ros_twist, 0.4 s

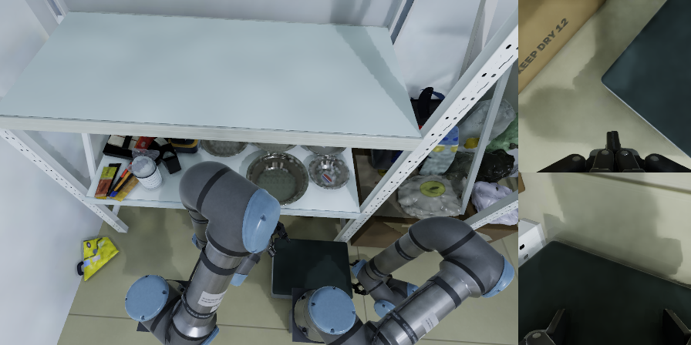R 222 -483 -363, 37 57 -73, -89 0 -45, 87. L 268 -76 -121, 26 -13 -96, -76 -64 -11, 1. Camera -88 -47 1029, 52 2 -85, 6 -100 2

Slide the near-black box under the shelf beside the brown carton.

right_twist: {linear: {x: 0.000, y: 0.024, z: 0.000}, angular: {x: -0.01, y: 0.02, z: -0.02}}
right_gripper: {position: 0.088}
left_twist: {linear: {x: -0.009, y: 0.009, z: 0.010}, angular: {x: -0.01, y: 0.08, z: 0.04}}
left_gripper: {position: 0.000}
